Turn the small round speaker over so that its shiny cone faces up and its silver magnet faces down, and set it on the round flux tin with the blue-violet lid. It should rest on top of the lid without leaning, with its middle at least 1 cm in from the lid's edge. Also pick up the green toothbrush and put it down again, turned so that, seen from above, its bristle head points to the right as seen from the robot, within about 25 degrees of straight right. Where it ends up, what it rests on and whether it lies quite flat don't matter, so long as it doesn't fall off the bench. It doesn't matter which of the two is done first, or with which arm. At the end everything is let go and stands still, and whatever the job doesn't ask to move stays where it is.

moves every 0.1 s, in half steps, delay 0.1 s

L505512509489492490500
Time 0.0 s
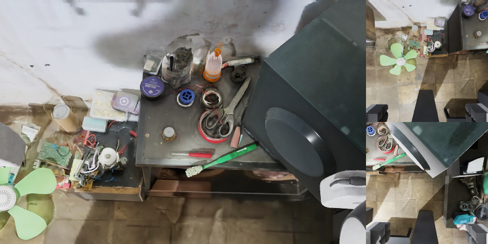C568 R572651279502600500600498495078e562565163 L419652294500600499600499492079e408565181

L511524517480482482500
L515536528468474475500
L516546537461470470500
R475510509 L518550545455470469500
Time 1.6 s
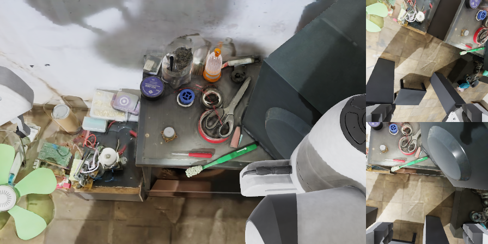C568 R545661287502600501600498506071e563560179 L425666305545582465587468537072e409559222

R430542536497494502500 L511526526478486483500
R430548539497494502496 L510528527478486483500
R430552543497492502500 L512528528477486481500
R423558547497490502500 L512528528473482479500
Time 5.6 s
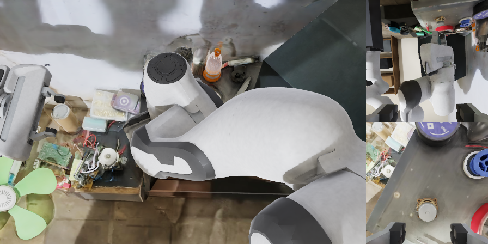C568 R491727335500600498590501544046e542599264 L437693329599493487513496599059e400594279

R496524512 L502510515491494489500
R497518511 L501506513493496493500
R496514509 L501504513493498493500
R498514508 L500502512494498494500
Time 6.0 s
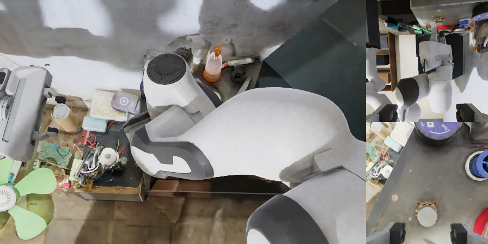C568 R491729336500600498590501544046e542601265 L437694330599491489511498599059e399596281

R498514508 L500504512496498493500
R499514506 L501506509497498495500
R498510504 L500506504
R499506503 L499504503
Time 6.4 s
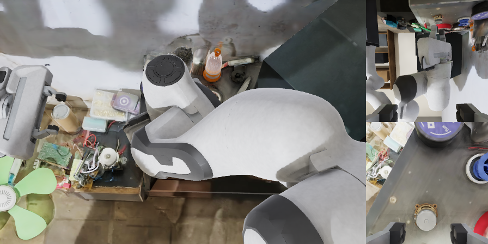C568 R491730337500600499589500545046e541602265 L438694331599489490510500599059e398597281

hold
hold
hold
hold
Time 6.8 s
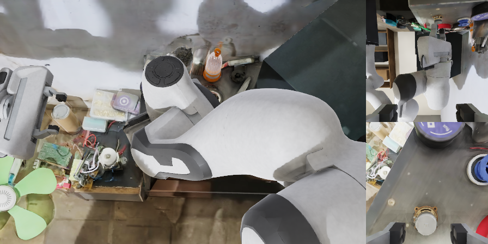C568 R491731337500600500589500545046e541603265 L437695332599488490510500599059e398598282

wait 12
R500508496498496501500
R499514494498492501500
R499520494498490501500
R499520494498490501500
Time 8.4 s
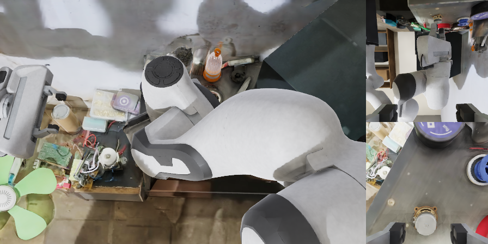C568 R491731337501600500589499546046e541603265 L437694332599488490510500599059e398598282

R497526495498492501500 L502502496
R496530498499494503500 L502502496
R496532500499494503500 L502502496
R494530501499494503500
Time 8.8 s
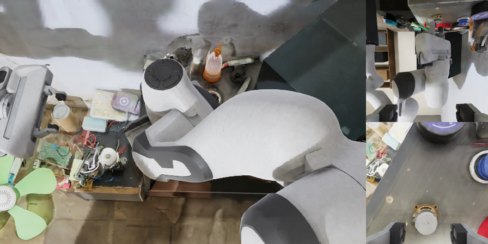C568 R491733336502600500588499547046e541603266 L437694332599488490510500599059e398598282

R495526503
R494524506
R494520509
R494518509
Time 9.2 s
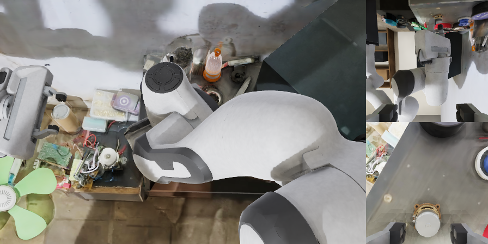C568 R491735335501600499588499547046e541604266 L437694331599487490510500599059e398598282

R494516509
R495516510
R495516510
R495516510
R495514510
R495512508
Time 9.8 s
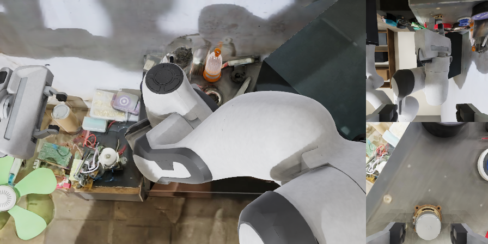C568 R491735336501600499587500548046e540605267 L438694331599488490510500599059e398598282

R497508507
R499502503
hold
R499494498
